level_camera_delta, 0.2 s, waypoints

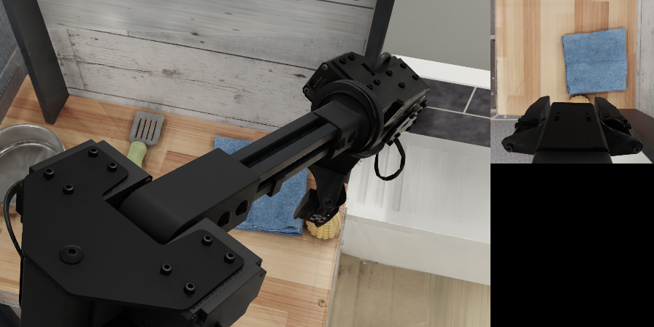R 65 519 310, -28 96 5, 22 1 97, 55. Camera 607, 0 84 54, 100 0 0

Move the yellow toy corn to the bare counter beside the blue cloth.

R499490500501500497501
